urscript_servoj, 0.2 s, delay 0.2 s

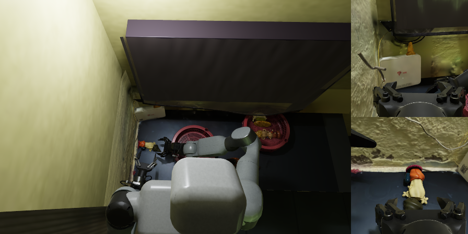R joints -1 73 -97 80 57 2 9, 365 169 72, 19 72 -67, 98 -12 14, 87. L joints 112 -78 -31 -109 -4 -17 3, 298 208 204, 95 -16 -26, -16 -99 -1, 89. Camera 18 21 1540, 36 2 -93, 3 -100 -1
servoj([-0.0216, 1.2702, -1.6985, 1.3935, 0.9973, 0.0426, 0.1494]) # right
rq_move(8) # right
servoj([1.9474, -1.3651, -0.5392, -1.8968, -0.0760, -0.2984, 0.0515]) # left
rq_move(0) # left

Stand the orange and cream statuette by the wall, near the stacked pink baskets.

servoj([-0.0501, 1.3002, -1.6825, 1.3254, 1.0117, 0.0569, 0.1107]) # right
rq_move(5) # right
